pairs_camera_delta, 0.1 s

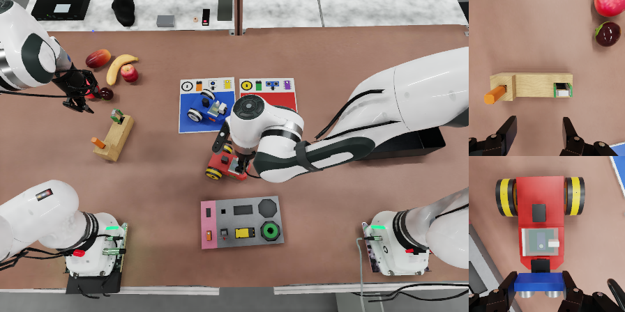R 39 23 857, 1 37 93, 36 -87 34, 57. L -488 -182 830, 2 36 93, 25 -91 34, 57. Camera 936, -2 -36 -93

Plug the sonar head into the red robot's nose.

R: position x=+0 y=+2 z=+2 rotation rx=+0.1 ry=+0.2 rz=+0.1 grip=-40 | L: position x=+0 y=+0 z=+0 grip=+1
